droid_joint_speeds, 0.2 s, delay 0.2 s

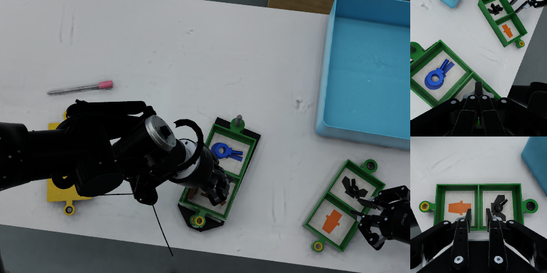R joints 77 -62 -42 88 67 6 -22, 306 -309 65, 24 44 -87, 87 -50 -1, 27. L joints -102 12 26 -86 -122 28 5, 321 -26 149, 1 -50 -86, -86 -44 25, 0. Camera 174 -2 1019, 25 3 -97, 11 -99 0

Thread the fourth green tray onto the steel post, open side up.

[-0.14, 0.14, 0.02, -0.12, 0.04, 0.08, 0.07, 0.70, 0.00, 0.00, 0.00, 0.00, 0.00, 0.00, 0.00, 1.00]
